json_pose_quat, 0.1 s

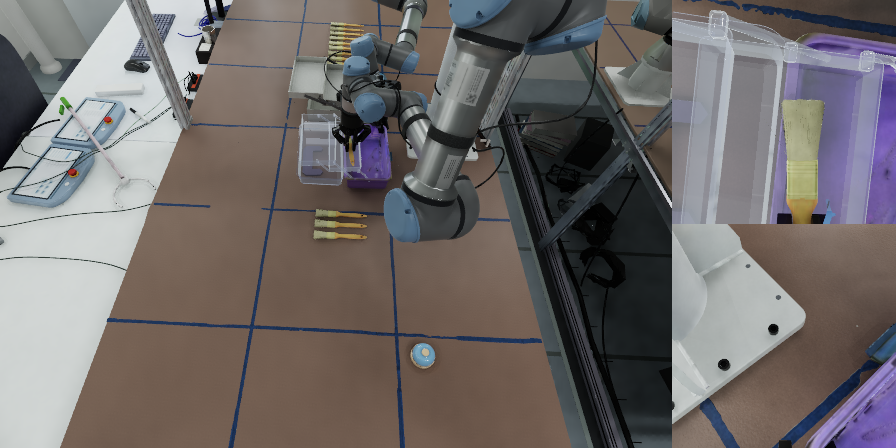R 215 41 58, -33 28 -90, 64 77 0, 22. L 340 173 85, 0 0 -100, -99 -14 0, 16. Camera 380 1118 1009, 0 -56 -83, -100 -3 2
{"right": {"position": [0.215, 0.041, 0.058], "rotation": [0.208, -0.331, -0.917, -0.075], "gripper": 0.022}, "left": {"position": [0.340, 0.173, 0.085], "rotation": [0.000, 0.753, -0.658, -0.001], "gripper": 0.016}}

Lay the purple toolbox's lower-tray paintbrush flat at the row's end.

{"right": {"rotation": [0.208, -0.331, -0.917, -0.076], "gripper": 0.000}, "left": {"position": [0.340, 0.173, 0.090], "rotation": [0.000, 0.754, -0.657, -0.001], "gripper": 0.000}}
